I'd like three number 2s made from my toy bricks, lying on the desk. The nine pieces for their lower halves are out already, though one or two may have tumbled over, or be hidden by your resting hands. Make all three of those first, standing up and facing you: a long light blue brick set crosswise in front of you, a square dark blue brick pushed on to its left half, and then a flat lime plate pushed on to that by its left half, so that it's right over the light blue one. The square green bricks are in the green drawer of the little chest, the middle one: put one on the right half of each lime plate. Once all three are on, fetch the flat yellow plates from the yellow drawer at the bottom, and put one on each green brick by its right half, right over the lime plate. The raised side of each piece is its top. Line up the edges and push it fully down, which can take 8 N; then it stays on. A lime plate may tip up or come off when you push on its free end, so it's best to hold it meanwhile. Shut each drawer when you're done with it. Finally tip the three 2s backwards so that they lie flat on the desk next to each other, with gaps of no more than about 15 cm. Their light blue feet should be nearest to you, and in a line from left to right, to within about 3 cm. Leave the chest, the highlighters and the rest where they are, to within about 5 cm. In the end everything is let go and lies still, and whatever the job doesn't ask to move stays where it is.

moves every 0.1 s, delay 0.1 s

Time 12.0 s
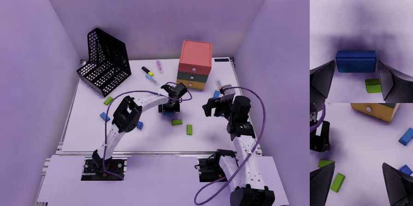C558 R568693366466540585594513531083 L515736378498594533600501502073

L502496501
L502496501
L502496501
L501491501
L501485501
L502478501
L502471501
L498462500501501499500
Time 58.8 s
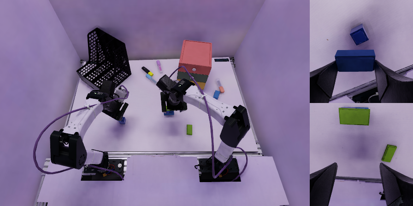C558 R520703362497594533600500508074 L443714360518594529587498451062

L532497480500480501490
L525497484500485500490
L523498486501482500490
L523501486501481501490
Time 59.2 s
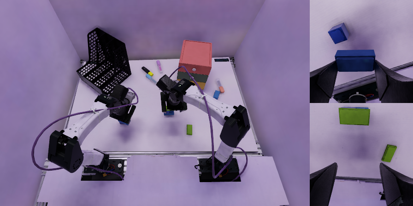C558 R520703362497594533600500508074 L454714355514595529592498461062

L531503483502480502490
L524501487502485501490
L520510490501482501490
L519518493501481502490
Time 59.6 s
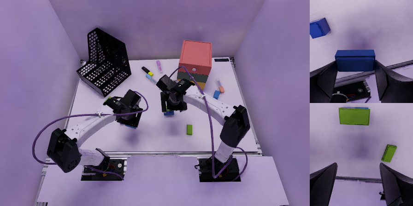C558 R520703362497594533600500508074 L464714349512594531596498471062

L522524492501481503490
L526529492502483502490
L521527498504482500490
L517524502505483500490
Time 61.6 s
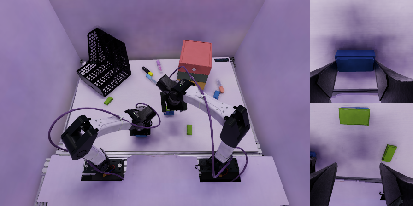C558 R520703362497594533600500508074 L475735343501595531600499500062

L498500505503499502490
L499500503
L499500502
hold
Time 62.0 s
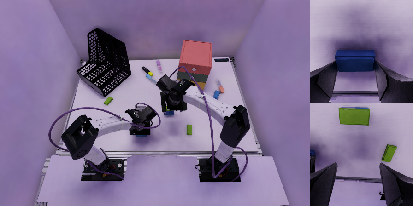C558 R520703362497594533600500508074 L475735344499594534600501501062

hold
hold
hold
L501500500500500499514
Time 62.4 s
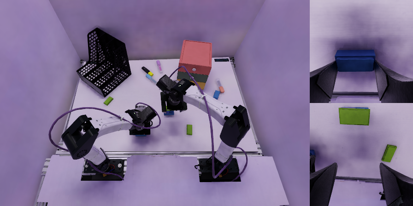C558 R520703362497594533600500508074 L475735344499594534600501501062

L501500500500500499514
L500500500499500499512
hold
hold
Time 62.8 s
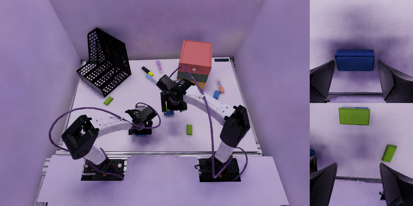C558 R520703362497594533600500508074 L475735344499594534600501501074

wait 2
L500495498
L500489498
L500482498
L501475499
L501465503
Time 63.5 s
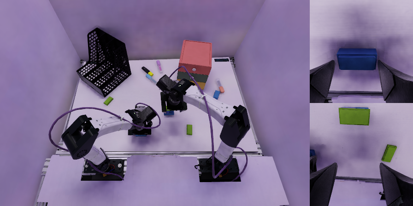C558 R520703362497594533600500508074 L474735344497594533600503501074

L499457506501501497500
L485462513501502497500
L472471518500503499500
L467480518499504500500
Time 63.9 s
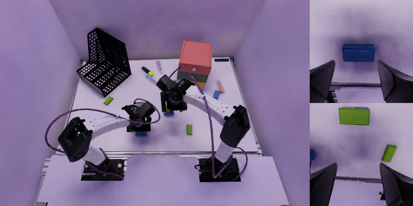C558 R520703362497594533600500508074 L472726346499594534600500503074

L466486519499506500500
L467488519499509499500
L471490517500509498500
L472491517500509498485
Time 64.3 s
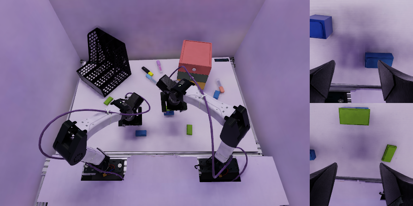C558 R520703362497594533600500508074 L461724353498594533600501504074

L477492514501510498485
L481493514501509498488
L489494510502508498500
L493494510502508497500
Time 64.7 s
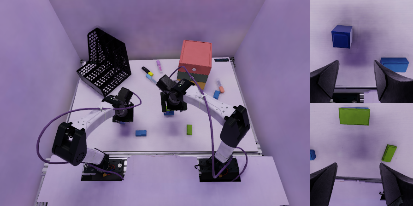C558 R520703362497594533600500508074 L452723358498595531600501501060

L494493510502507497500
L492493511502505497500
L493493511502504497500
L496493510503505497500
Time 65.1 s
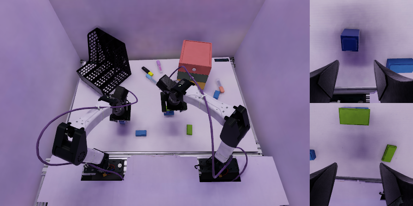C558 R520703362497594533600500508074 L448723359500595530600501498060

L498495511503505497500
L498496511503504498500
L498498512503504498500
L499498510502504498500
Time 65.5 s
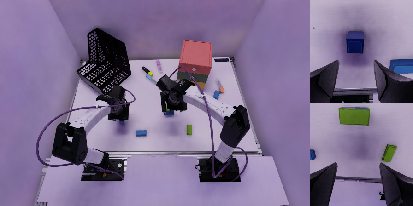C558 R520703362497594533600500508074 L446723361501595531600500496060

L501499508502503498500
L503498506502503498500
L503498506502503498500
L503498505501502498500
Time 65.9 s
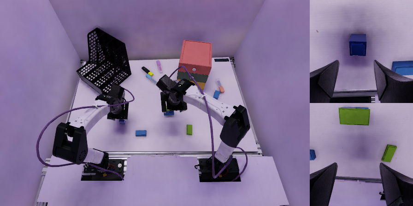C558 R520703362497594533600500508074 L445723362501595532600500496060

L503498504501502498500
L503498504
L502498504
L501498503
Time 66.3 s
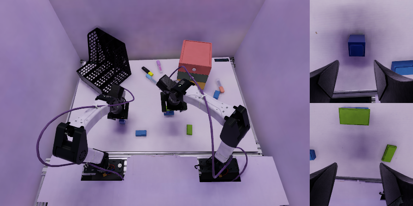C558 R520703362497594533600500508074 L446723362503595532600499494060

L501498503
L501498503
L501498502
L501498502
L501497502
L501497502
L500498501
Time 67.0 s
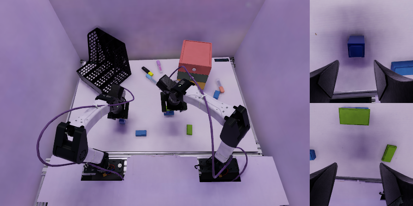C558 R520703362497594533600500508074 L446723363503595532600499494060

hold
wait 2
L500506499500500501500
L500513499500501502500
L500517500
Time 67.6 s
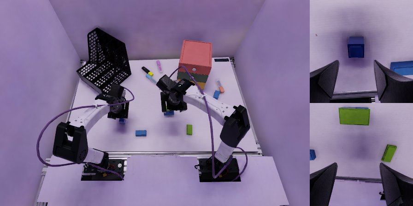C558 R520703362497594533600500508074 L446723363504594533600498494060

L498522498
L497524496
L497522495
L497520496
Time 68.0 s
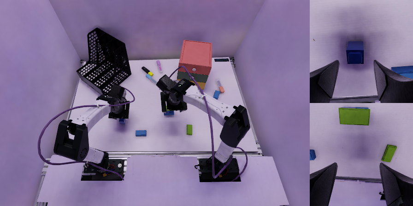C558 R520703362497594533600500508074 L446726364504594534600498494060

L497516496
L497516496
L497516495
L497518494
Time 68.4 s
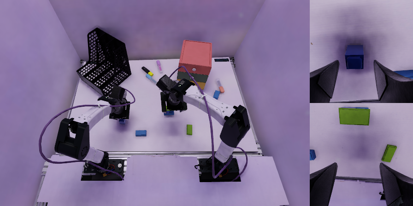C558 R520703362497594533600500508074 L447728365504594534600498493060

L496517493498501502500
L496514493
L496511493
L497510493
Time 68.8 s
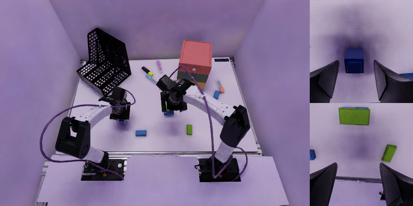C558 R520703362497594533600500508074 L447731366504594535600498493060

L497510492497500502500
L496509492497500502500
L497505495
L498502498
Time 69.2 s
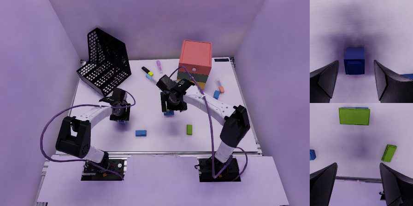C558 R520703362497594533600500508074 L446733364504594533600499493060

hold
hold
hold
L499500500500500500460
L500500500500500500460
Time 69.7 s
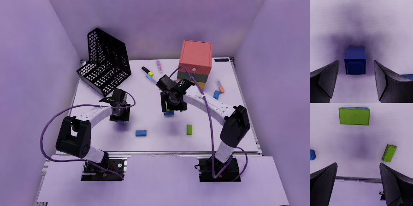C558 R520703362497594533600500508074 L446733364503595532600499493055

L500500500500500500468
L500500500500500500488
L500500500500500500488
L500500500500500500488
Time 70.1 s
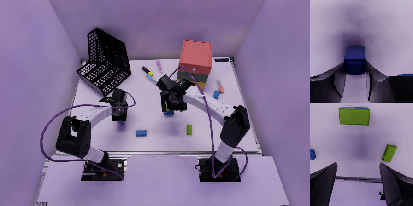C558 R520703362497594533600500508074 L446733364503595532600499493031

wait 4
L502487497
L503475494
L515470486501498499490
L526466481502497498490
L534467478504495497490
L536471476503493497490
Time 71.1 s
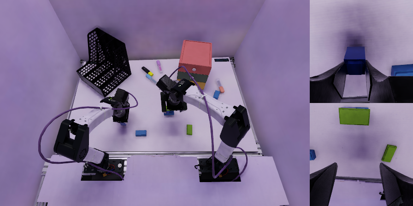C558 R520703362497594533600500508074 L450729359503595531600500490031

L534475475503491497490
L531477478503490497490
L530478480503489497490
L526479483503489497490
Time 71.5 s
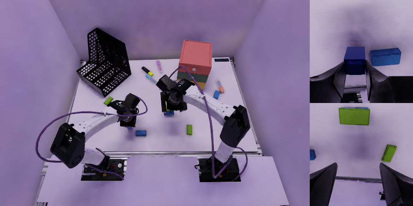C558 R520703362497594533600500508074 L461725351503595532600500491031

L523480486503489497490
L516484491503491497490
L511490494503491498490
L509494497503492498490
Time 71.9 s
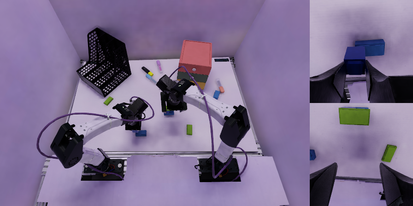C558 R520703362497594533600500508074 L468723346503594533600499495031

L509497497503493498490
L508499497502495498490
L505499499502495499490
L503502501501496499490
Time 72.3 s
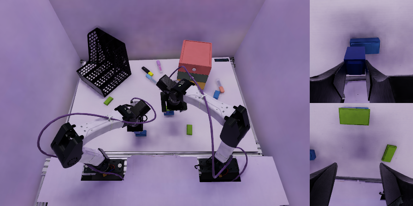C558 R520703362497594533600500508074 L470723344503594534600498498031

L501505502501496499490
L501508502501497499490
L500509501501497500490
L500506501
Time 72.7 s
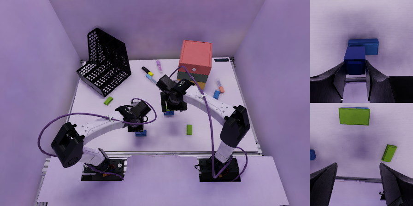C558 R520703362497594533600500508074 L471724344503594535600497499031

L501503502501497500490
hold
hold
hold
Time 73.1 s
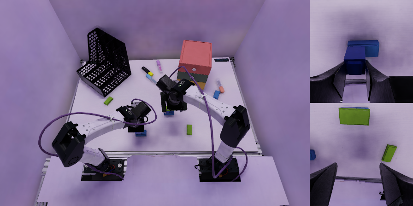C558 R520703362497594533600500508074 L471725344503594535600497500031

hold
hold
L499502499
L499504499499499501490
